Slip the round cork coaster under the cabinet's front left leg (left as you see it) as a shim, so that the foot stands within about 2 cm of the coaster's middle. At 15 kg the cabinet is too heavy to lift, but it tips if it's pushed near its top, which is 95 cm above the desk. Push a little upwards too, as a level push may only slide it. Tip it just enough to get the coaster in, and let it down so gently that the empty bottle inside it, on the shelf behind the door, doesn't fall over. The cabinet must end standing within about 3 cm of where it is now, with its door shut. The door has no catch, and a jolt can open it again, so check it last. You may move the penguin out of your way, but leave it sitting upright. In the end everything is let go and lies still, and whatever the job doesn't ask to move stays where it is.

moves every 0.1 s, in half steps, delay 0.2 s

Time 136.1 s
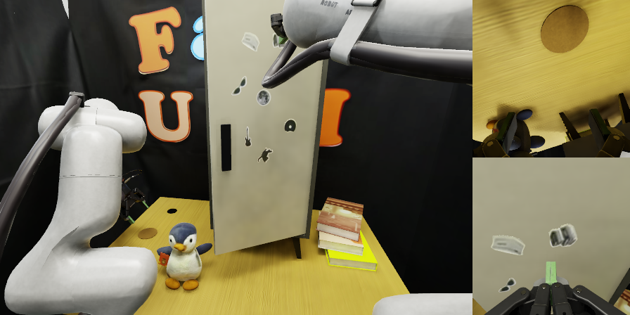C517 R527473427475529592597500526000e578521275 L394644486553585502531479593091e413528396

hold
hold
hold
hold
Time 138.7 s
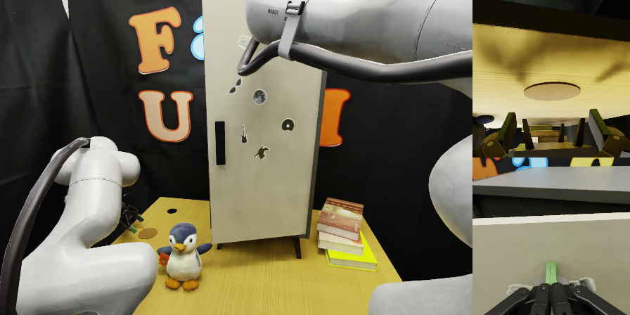C517 R516459446484521597599500516000e565514295 L385668502569572502496501600091e398559415

R506492530504506500500 L506526504
R504492526502506500500 L506520502
R506494522502506500500 L504512502
R503496516 L502506502
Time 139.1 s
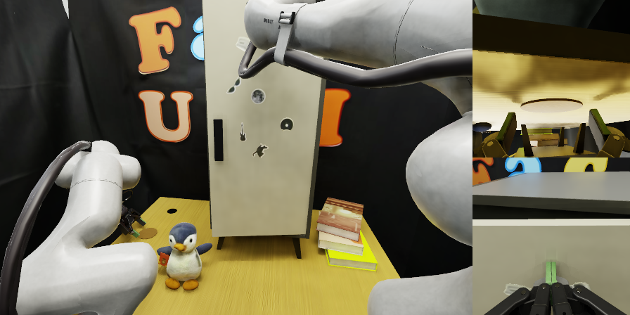C517 R517458451488518598599500512000e563513300 L387674502569572502496501600091e398562416

R501496514
R501496512
R501498512
R503498512
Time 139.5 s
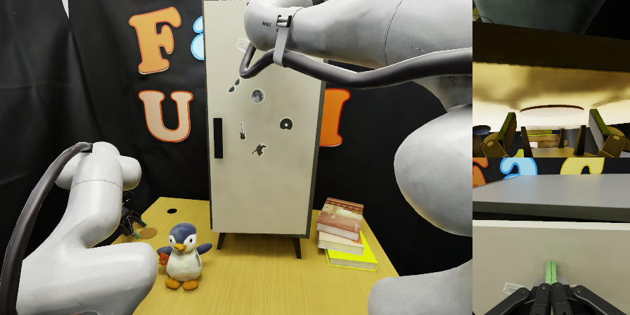C517 R518457455490518598599500510000e563512303 L387675502569572502496501600091e398563417

R501496514
R501496512
R501498508
hold
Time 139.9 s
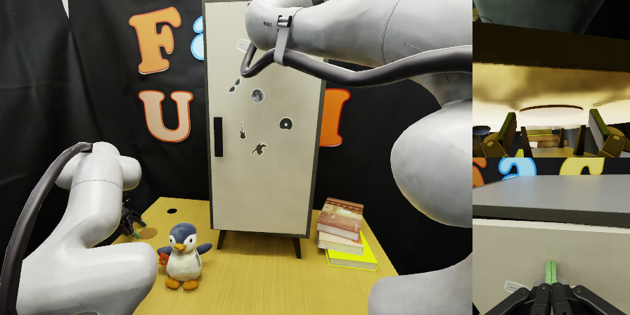C517 R519457457490518598599500510000e563512305 L387675502570572502496501600091e398563417

hold
hold
hold
hold
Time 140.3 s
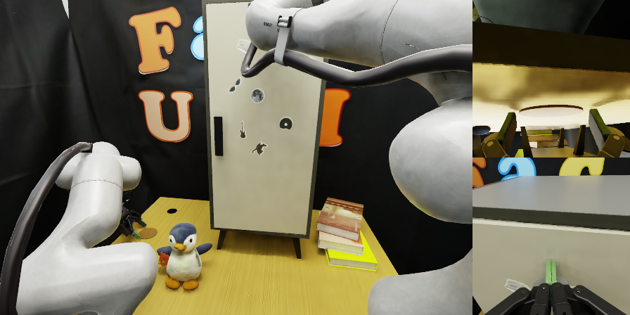C517 R519456458490518598599500510000e563512306 L387675502570572502496501600091e398563417

hold
L504504502
L508508501
L506508502
L506508502
L508508503
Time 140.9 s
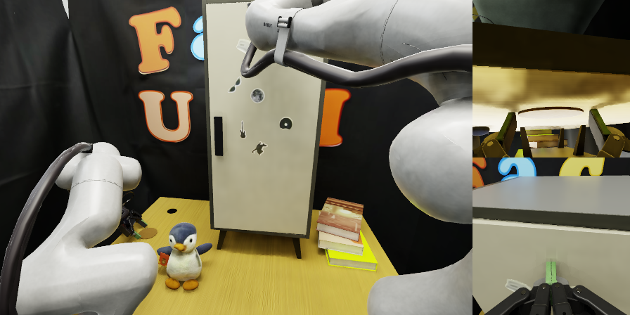C517 R519456458490518598599500510000e563512306 L388676502570572502496501600091e398563417

L508508501
L504506502
L500500500
hold
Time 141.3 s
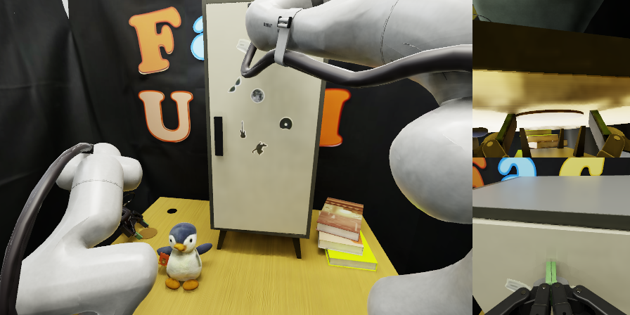C517 R519456458490518598599500510000e563512306 L389677503570571502496500600091e399564417

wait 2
L508500499
L516500501
L522500500
L522500500
L520500498
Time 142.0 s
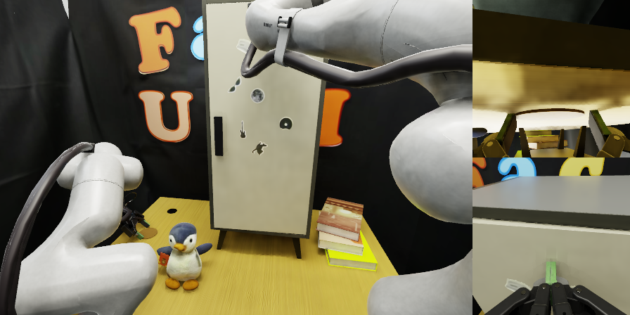C517 R519456458490518598599500510000e563512306 L391677503570572502497501600091e400563417

L520500498
L512500499500500498484
L504500500500500498484
L500502498500500500487
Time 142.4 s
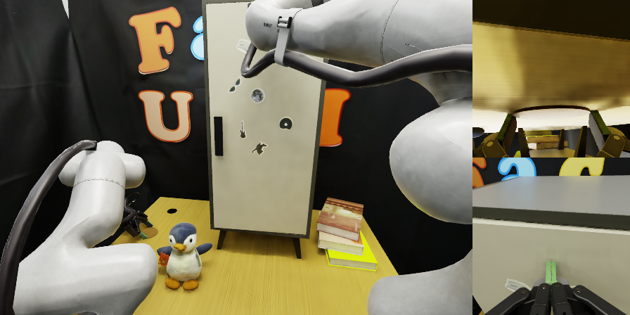C517 R519456458490518598599500510000e563512306 L395677503570572502496501600089e401561417

L500502498500500500488
L500502500500500500488
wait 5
L500492500
L500482500
L500476500
L500474498
